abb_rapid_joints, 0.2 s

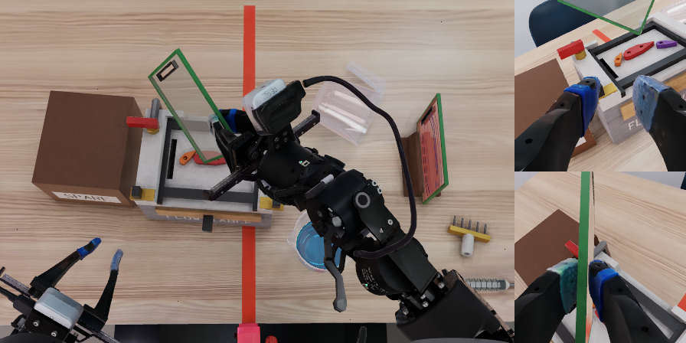R joints 9 25 -36 115 39 -6 -35, 306 34 255, 64 68 -35, 64 -73 -25, 5. L joints 62 -32 -9 110 -2 -10 -41, 160 161 214, 87 -48 -12, -50 -84 -22, 23. Camera 44 -13 896, 29 0 -96, -1 -100 0
T_ROB_R: MoveAbsJ [9.3,25.4,-35.9,115.1,38.9,-6.1,-35.3], vmax, fine, tool0;
T_ROB_R: g_MoveTo 4.9;
T_ROB_L: MoveAbsJ [62.0,-32.0,-8.9,110.4,-2.3,-10.1,-40.8], vmax, fine, tool0;
T_ROB_L: g_MoveTo 22.9;

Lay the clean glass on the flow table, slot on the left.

T_ROB_R: MoveAbsJ [7.9,28.2,-39.9,115.7,29.4,-4.6,-30.8], vmax, fine, tool0;
T_ROB_R: g_MoveTo 0.0;
T_ROB_L: MoveAbsJ [63.9,-31.7,-11.2,110.2,-3.1,-14.2,-41.1], vmax, fine, tool0;
T_ROB_L: g_MoveTo 23.5;
